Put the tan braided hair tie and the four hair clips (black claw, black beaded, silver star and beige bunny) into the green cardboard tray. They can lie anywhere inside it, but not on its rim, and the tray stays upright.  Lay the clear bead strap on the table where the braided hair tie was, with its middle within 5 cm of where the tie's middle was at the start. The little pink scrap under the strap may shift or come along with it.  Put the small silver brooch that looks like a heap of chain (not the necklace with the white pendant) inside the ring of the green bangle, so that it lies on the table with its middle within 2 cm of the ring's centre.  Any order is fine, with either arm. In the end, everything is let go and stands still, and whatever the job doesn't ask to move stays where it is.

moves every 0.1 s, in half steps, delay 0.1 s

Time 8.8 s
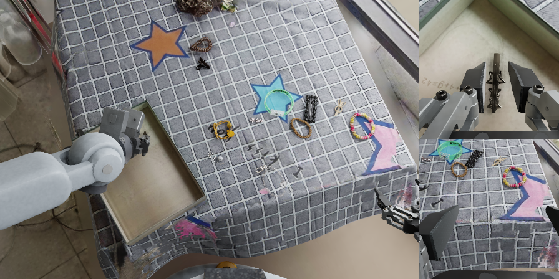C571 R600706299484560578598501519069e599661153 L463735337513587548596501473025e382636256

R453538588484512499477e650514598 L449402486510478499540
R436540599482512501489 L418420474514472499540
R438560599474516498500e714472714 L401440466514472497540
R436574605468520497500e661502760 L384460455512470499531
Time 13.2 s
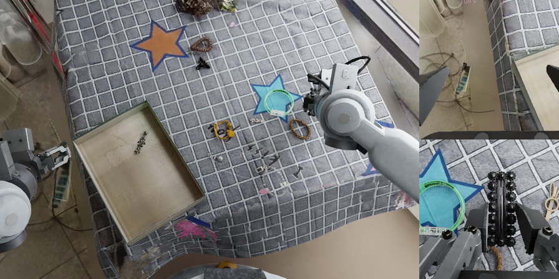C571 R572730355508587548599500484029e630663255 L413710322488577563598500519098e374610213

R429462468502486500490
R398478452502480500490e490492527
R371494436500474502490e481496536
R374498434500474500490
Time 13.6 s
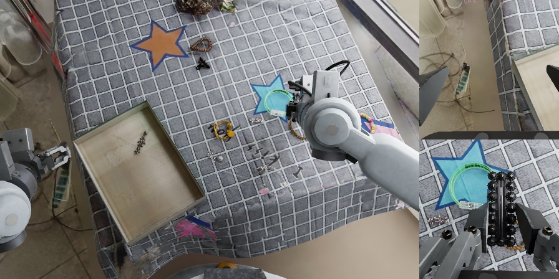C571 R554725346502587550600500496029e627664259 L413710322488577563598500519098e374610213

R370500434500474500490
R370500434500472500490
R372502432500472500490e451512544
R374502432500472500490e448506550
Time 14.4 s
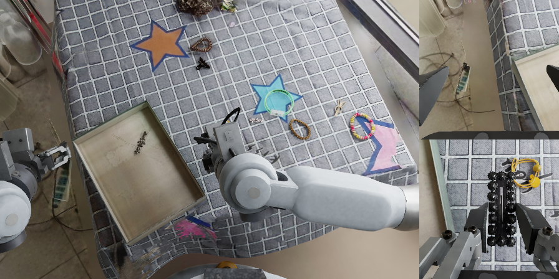C571 R502724319483587547594500534029e604671275 L413710322488577563598500519098e374610213

R379512439500476500490e414500549
R383522441502476498490
R414556455502480498490
R443586468500484500490
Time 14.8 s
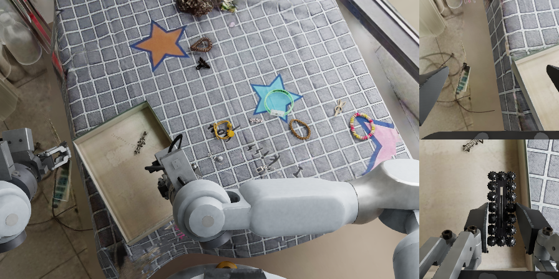C571 R478728308474586544587501550029e589672281 L413710322488577563598500519098e374610213

R483582485498494496514e487494509
R497558492498500496514e491486517
R500526504502500498512
R502512502
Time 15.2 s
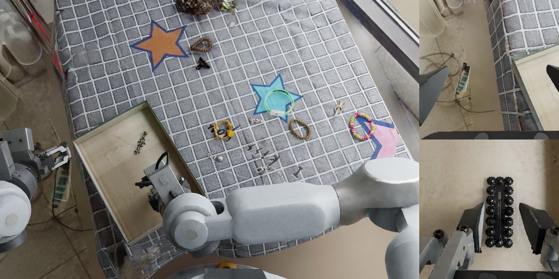C571 R476741306474587542585500552041e586673282 L413710322488577563598500519098e374610213

hold
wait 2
R498472504
R500444506
R505420542500496502507
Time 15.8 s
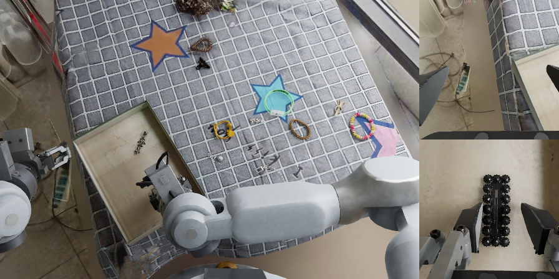C571 R477736307475587543586499552042e587669284 L413710322488577563598500519098e374610213

R516416573500492502507e532420552
R534444620502494502500e548406550
R539476637504494502500
R550498645502496498500
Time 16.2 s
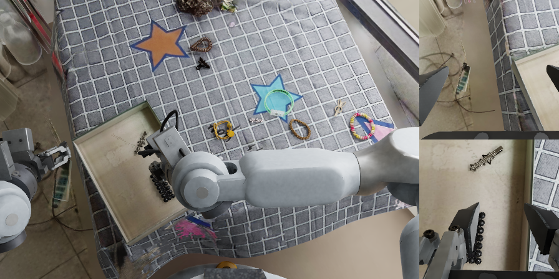C571 R480725325470587540582501558048e592656292 L413710322488577563598500519098e374610213

R547500643502496498500e528432524
R548498647502496498500e518430527
R554502646502494496500
R554504646502496498500
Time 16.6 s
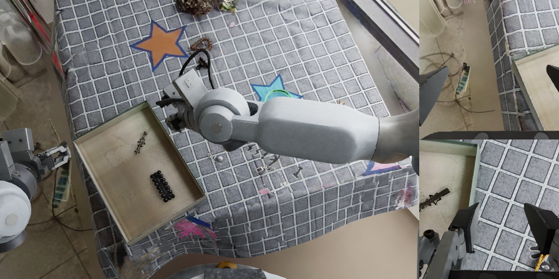C571 R487725353467587538577501563048e596644296 L413710322488577563598500519098e374610213

R554504644500498498500
R549516637500498498500e468440529
R549524633502496496500
R542538595
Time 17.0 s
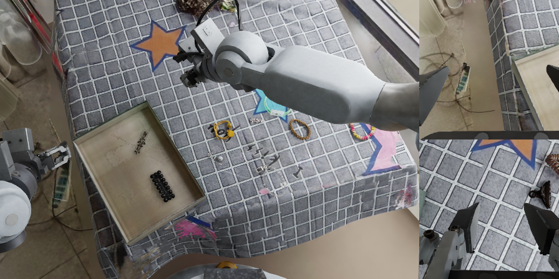C571 R495727379465586536574502567048e592636300 L413710322488577563598500519098e374610213

R533540566
R514526529e479488508
R509512509e492486505
R504500504
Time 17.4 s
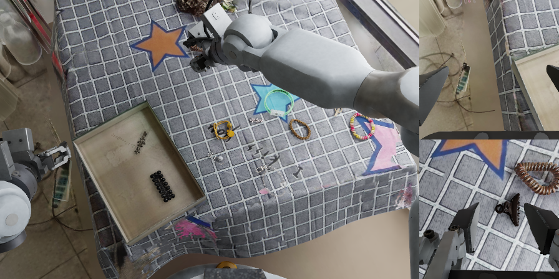C571 R499732387467587537575500566048e587634302 L413710322488577563598500519098e374610213

hold
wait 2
R502520502
R504540504500504500500
R508550503
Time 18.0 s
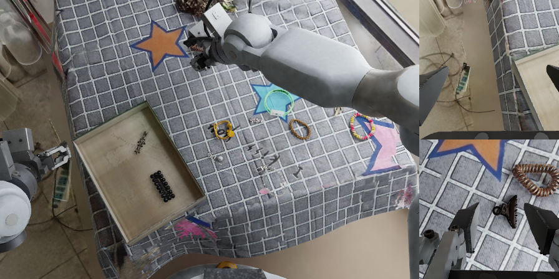C571 R499735388467587537575500566048e585634303 L413710322488577563598500519098e374610213

R506546504500504500500e482510501
R504532504e484498503
R506522500
R504510502500502500460
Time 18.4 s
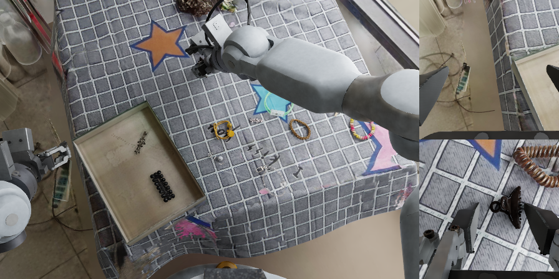C571 R499742388467587538577500564048e583636303 L413710322488577563598500519098e374610213

R504508500500502500460
R504508498500500498464
R504508498500500498470e496492502
R506500498500500498470e498486504
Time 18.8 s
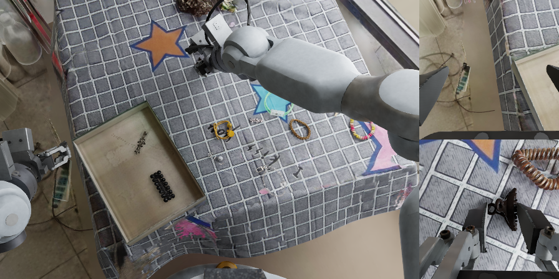C571 R499742389467586539577501564031e582636303 L413710322488577563598500519098e374610213

R506492496500500498470
R504466496
R500442500
R496440504
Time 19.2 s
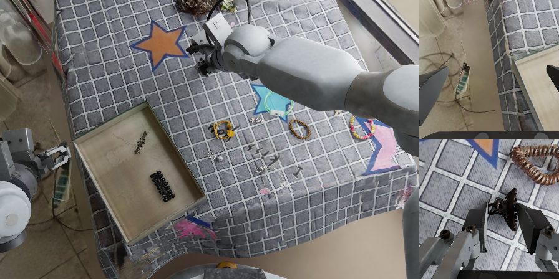C571 R500737388469587538577500564031e584632303 L413710322488577563598500519098e374610213

R494454502
R496478498e498470504
R496490500e494478504
hold
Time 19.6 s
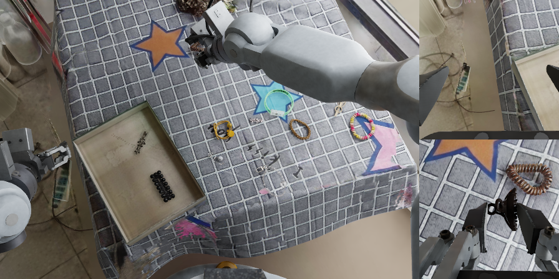C571 R500731389468587539577500564031e585627304 L413710322488577563598500519098e374610213

R496498498
R496498498
R496498498
R496498498
hold
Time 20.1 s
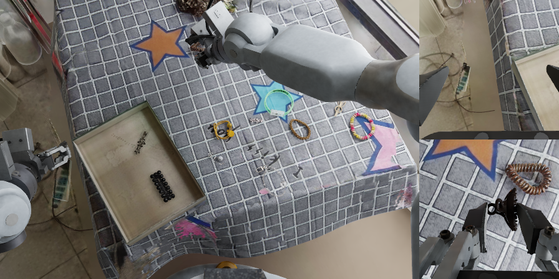C571 R500731388468587539577500564031e585627304 L413710322488577563598500519098e374610213

hold
hold
hold
R495480486500498500490
R488462473500496500490
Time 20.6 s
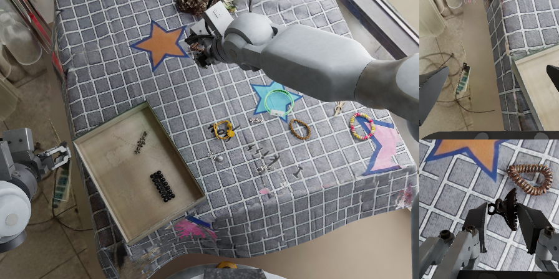C571 R499730387468587538577500564031e586625304 L413710322488577563598500519098e374610213

R469464436500490500490
R452478403500486500490e520468498
R438494377498482500490e512474499
R440498372498482500490
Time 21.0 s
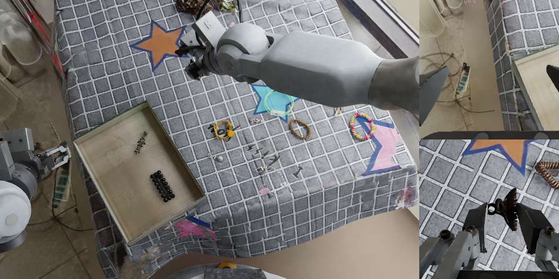C571 R491725371465586536571499570031e589621304 L413710322488577563598500519098e374610213

R444502372498482500490
R444502372498480500490
R440500370498480500490
R440500370498482500490
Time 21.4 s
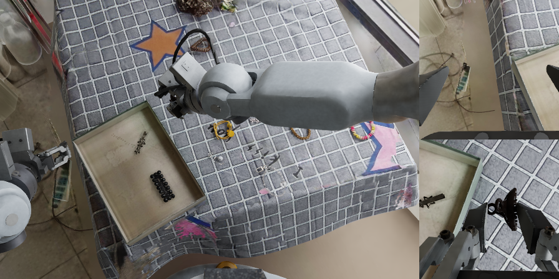C571 R480725347461587531562499578031e588621304 L413710322488577563598500519098e374610213

R440514370498482500490
R442524374498482500490
R458556407498486500490
R475580442500488500490
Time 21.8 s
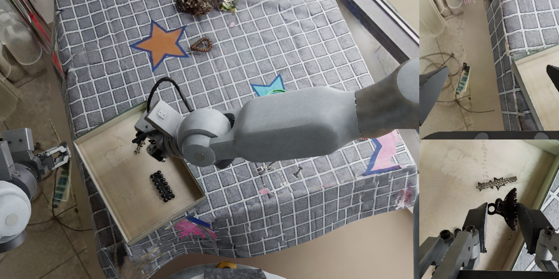C571 R468730323457587526552500585031e583625304 L413710322488577563598500519098e374610213

R496574476500496498514
R502552494500500498514
R500524504500500500511e502526494
R502510502e506518496
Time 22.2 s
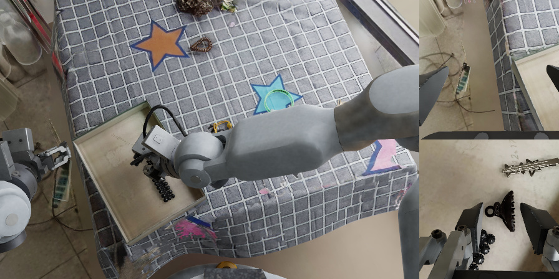C571 R467741320457587525550500587043e580631304 L413710322488577563598500519098e374610213

R500500504
R500500506
R500500504
hold
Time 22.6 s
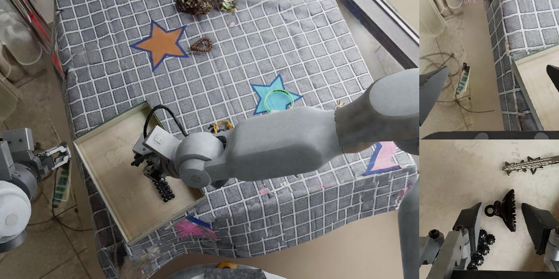C571 R467741320457587525550500586043e581632304 L413710322488577563598500519098e374610213

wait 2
R502476502
R504452502
R527426512500492500485
R550416520500484496485
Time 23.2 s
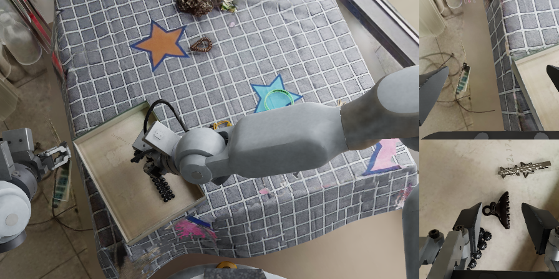C571 R472731321457588522547501588035e587625303 L413710322488577563598500519098e374610213

R586440541502482494490
R604468544500480496500
R626496546497480492500
R624500548499478492500e552428476
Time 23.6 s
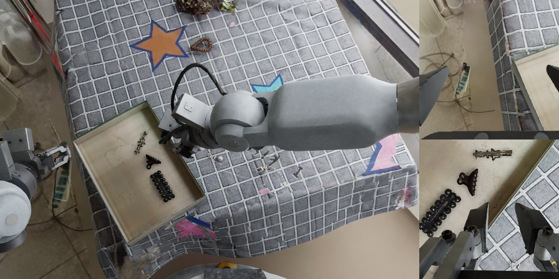C571 R489725328457589515534500594029e598613301 L413710322488577563598500519098e374610213

R623502552499480492500e538430477
R627502556499480490500
R627504558499480492500
R625506558501480492500
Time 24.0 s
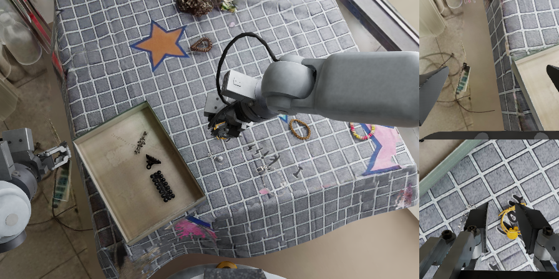C571 R513725338459591507517500599029e607603296 L413710322488577563598500519098e374610213

R616524551501484492500
R602536544500486494500e521522492
R571542530498492496500e514534497
R544542523500498498500
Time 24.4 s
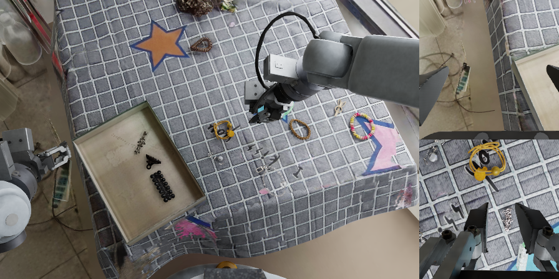C571 R534731346463593502506500600029e610603294 L413710322488577563598500519098e374610213

R517522509
R506508502
hold
hold
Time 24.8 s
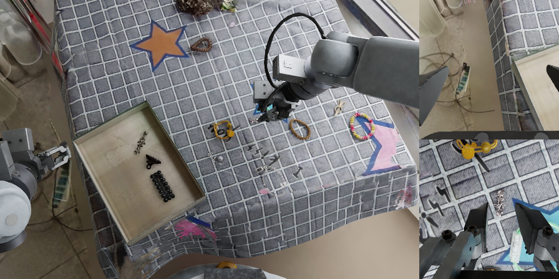C571 R536734347463593502505500600029e611606294 L413710322488577563598500519098e374610213

hold
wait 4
R500516498
R498532498500498502500
R500542498
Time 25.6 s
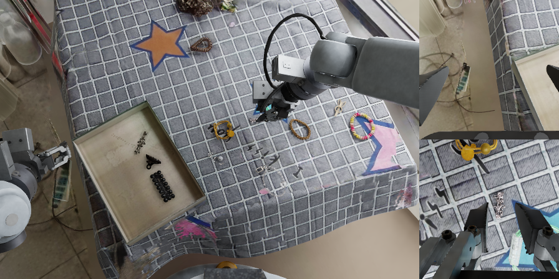C571 R535737347462593502504500600029e610607295 L413710322488577563598500519098e374610213

R504540500
R502528500
R502518500
R502510502500500498471
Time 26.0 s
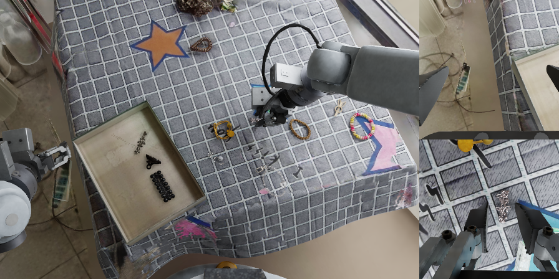C571 R535742347462592502504500600029e609611296 L413710322488577563598500519098e374610213

R502510500500500498471
R504508498500500498483e504512498
R506508498498500500488
R506500496498500500488
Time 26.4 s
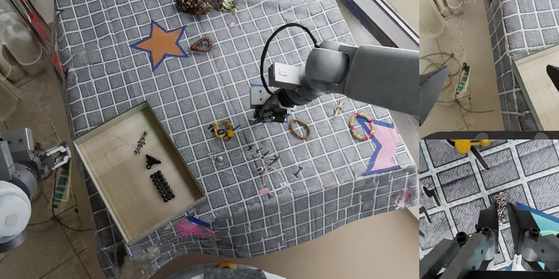C571 R535742347462592501504500600013e609611296 L413710322488577563598500519098e374610213

R506492496500500498488
R504466496
R500444498
R500446500
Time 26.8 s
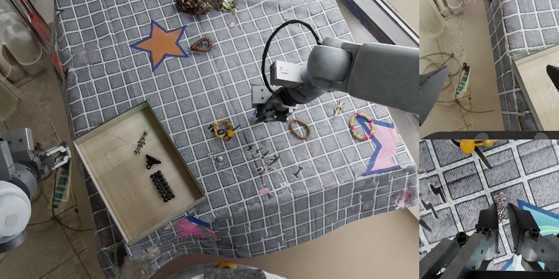C571 R536736347463593501503500600013e610609295 L413710322488577563598500519098e374610213

R498460498
R500480496e513496491
R498492498e510506495
hold
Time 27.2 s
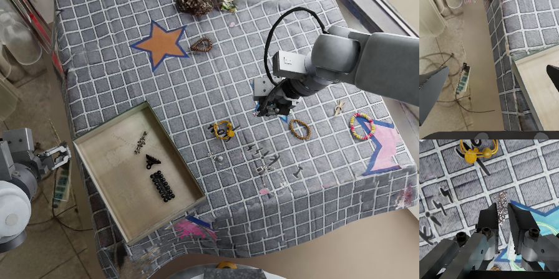C571 R536731347463593502504500600013e612606293 L413710322488577563598500519098e374610213

R500502496
hold
hold
hold
R519500515
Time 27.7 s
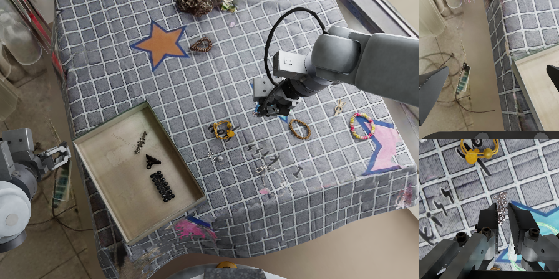C571 R535731347463593501504500600013e613606293 L413710322488577563598500519098e374610213

R536500529
R562506551500504500490
R575514558
R564520551
